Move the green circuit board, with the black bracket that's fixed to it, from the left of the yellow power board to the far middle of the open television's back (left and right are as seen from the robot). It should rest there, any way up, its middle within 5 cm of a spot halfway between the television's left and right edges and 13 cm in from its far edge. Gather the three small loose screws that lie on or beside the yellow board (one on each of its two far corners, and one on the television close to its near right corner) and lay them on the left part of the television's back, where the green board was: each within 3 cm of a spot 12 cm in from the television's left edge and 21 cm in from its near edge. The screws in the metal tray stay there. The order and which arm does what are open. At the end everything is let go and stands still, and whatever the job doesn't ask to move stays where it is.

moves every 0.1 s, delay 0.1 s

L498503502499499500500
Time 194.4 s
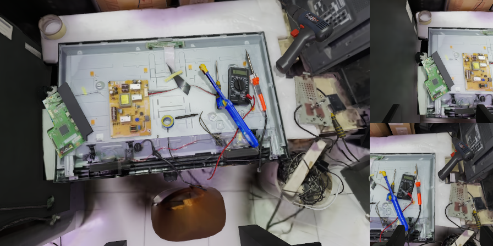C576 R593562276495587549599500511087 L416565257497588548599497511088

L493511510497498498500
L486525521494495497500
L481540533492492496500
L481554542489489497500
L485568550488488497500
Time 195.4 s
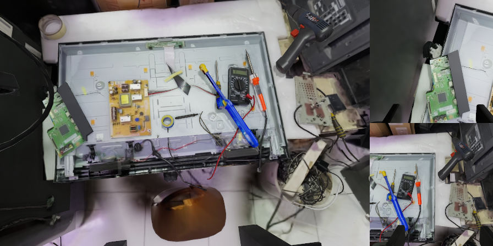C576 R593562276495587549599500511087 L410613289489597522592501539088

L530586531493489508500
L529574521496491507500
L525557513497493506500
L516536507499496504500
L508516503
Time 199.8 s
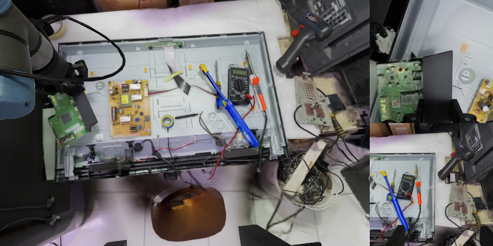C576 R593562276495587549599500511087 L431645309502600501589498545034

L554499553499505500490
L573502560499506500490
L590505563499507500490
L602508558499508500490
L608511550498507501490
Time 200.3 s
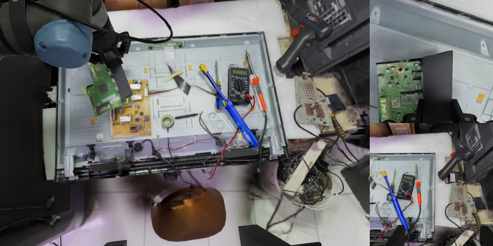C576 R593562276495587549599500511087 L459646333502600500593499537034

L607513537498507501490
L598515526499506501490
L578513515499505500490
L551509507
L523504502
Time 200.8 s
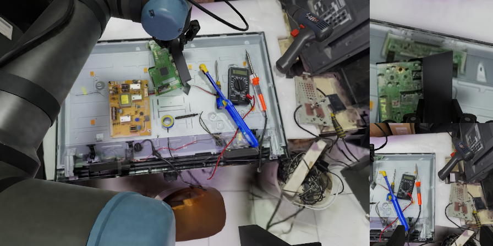C576 R593562276495587549599500511087 L500651346500600498596500529034

L507501500
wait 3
L500504500
L500509500
L500514500
L500517500
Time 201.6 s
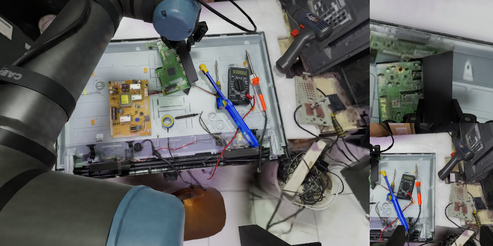C576 R593562276495587549599500511087 L505654347501600497596500528034

L500515499
L500512499
L500507499
L500505500
L500502500500500500514
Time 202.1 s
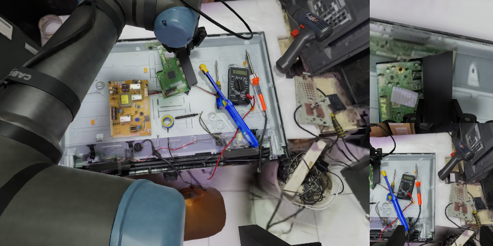C576 R593562276495587549599500511087 L505659347501600497596500528034

L500501500500500500509
L500501499500500500509
hold
L500493500
L500484500
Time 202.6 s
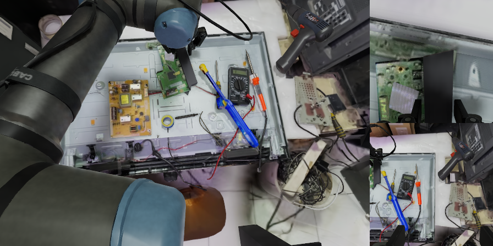C576 R593562276495587549599500511087 L505659347501600497596500528042

L493472494500502501472
L486467487501504502472
L487476488501503501474
L493489494500501500490
L499498500
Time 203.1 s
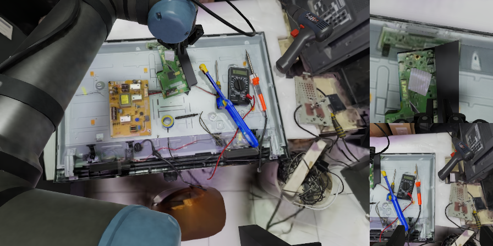C576 R593562276495587549599500511087 L502650343499600498597501525014

hold
hold
hold
L493501496500501501500
L479502484501504502500
L461504468501508504500
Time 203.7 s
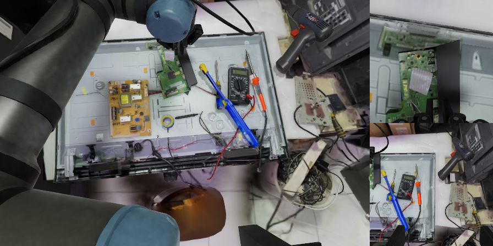C576 R593562276495587549599500511087 L502649343500600497597501525015

L449504453501511505500
L446506445501511505500
L453506446501510505500
L467504461500507503500
L485501481500504502500
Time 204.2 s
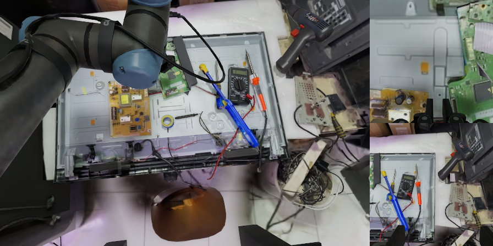C576 R593562276495587549599500511087 L480653322492600499599508509015

L495499495
L500499500
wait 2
L500503501
L500508503
L499513503
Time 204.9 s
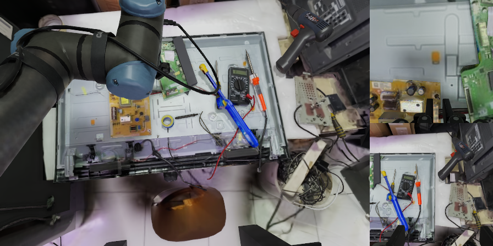C576 R593562276495587549599500511087 L478653319491600499599509507015

L499515501
L499513500
L499511500
L498508500
L498505499
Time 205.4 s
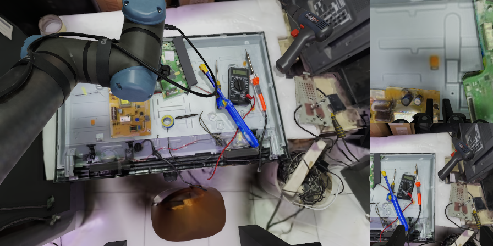C576 R593562276495587549599500511087 L478658320491600499599509507015

L499503499
L500502499
L500501500500500500485
L499501500500500500485
L499501500500500500487
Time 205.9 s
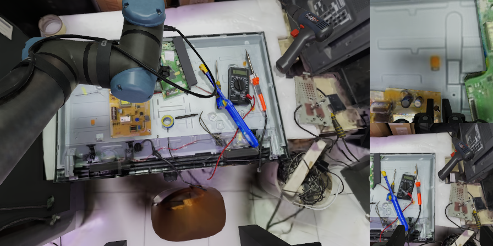C576 R593562276495587549599500511087 L477659320491600499599509507013

L500501499500500500493
L500501499500500500493
L500501499500500500493
L500493499
L501485499
L492472494499500499493
L482464490
L483473491
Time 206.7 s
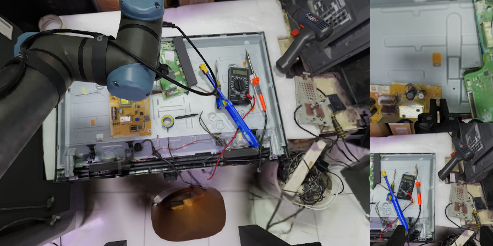C576 R593562276495587549599500511087 L476654319491600499599509507007

L492488495
hold
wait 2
L487501495500500499493
L457505483500499497493
L422509465501499495493
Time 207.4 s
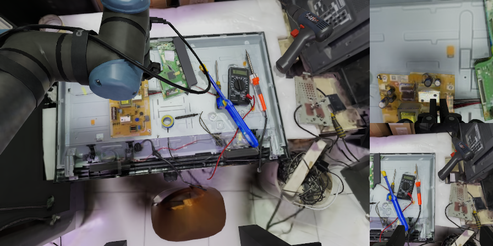C576 R593562276495587549599500511087 L472649317492600498599508507007

L406512450501500494493
L415512446501500495493
L443510458501500496493
L473505479
L493501495
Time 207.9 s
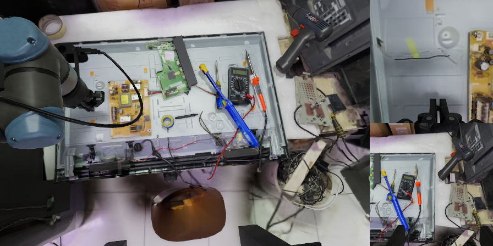C576 R593562276495587549599500511087 L438654297499600499600501508007

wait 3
L500504500
L500510500
L500514500
L500515499
L500512499
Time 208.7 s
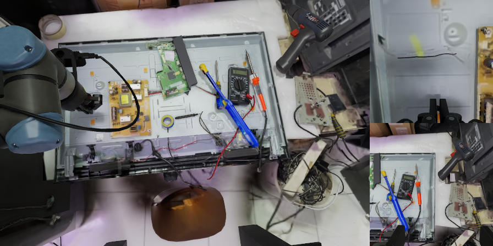C576 R593562276495587549599500511087 L436657296500600500600500508007

L500510499
L500506500
L500504499
L500502499500500500514
L500502499500500500508
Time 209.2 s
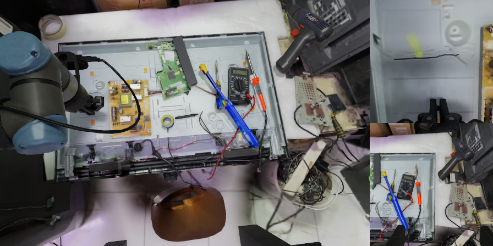C576 R593562276495587549599500511087 L436660296500600500600500508007

L500501500500500500508
hold
L500493500
L500485500
L503478506500499500500
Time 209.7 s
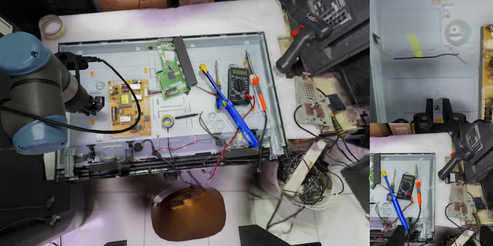C576 R593562276495587549599500511087 L436660296500600500600500508015

L506477512500498500500
L505485510
L502493504
hold
hold
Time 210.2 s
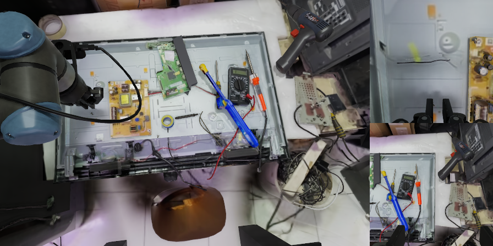C576 R593562276495587549599500511087 L438653299500600500600500509015

hold
L505499514500497500500
L518499545500492500500
L532500572500488500500
L533503566500489500500
L520503535500494500500
L507502509
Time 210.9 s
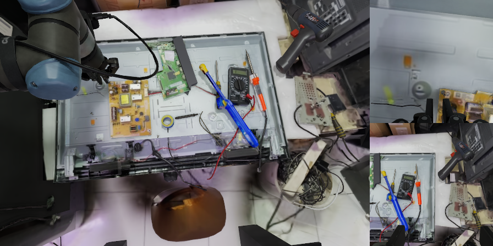C576 R593562276495587549599500511087 L447653320500600500598500522015

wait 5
L500504500
L500508500
L500513501
L501515500
L501510500
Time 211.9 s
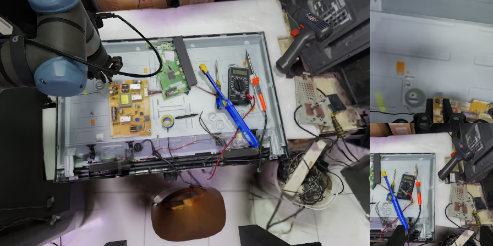C576 R593562276495587549599500511087 L448656321500600500597500522015

L500507499
L500507500
L500507500
L500505500
L500502499
